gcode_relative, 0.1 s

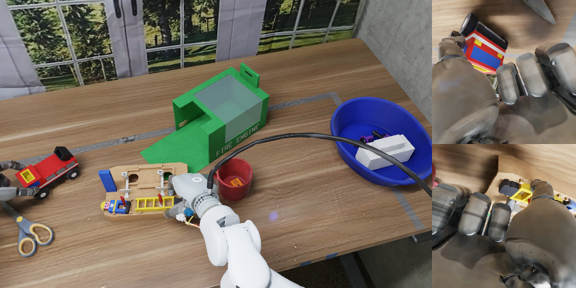R 496 44 44, 18 27 -94, -93 37 -8, 36, tips -59 -139 234, -55 -184 235, -23 -142 136, -2 -144 133, 17 -151 126. L 650 372 45, 12 -53 -84, 92 38 -11, 52, tips -83 133 221, -85 198 222, -45 148 126, -24 150 123, -4 157 116. Camera 39 67 852, 59 -17 -79, -28 -96 0

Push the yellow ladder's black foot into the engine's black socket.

T1 G91 G1 X-0.1 Y-0.1 Z-2.0 A0.1 B0.3 C0.0 S37.8
T2 G91 G1 X0.0 Y0.0 Z0.0 A0.0 B0.0 C0.0 S6.0
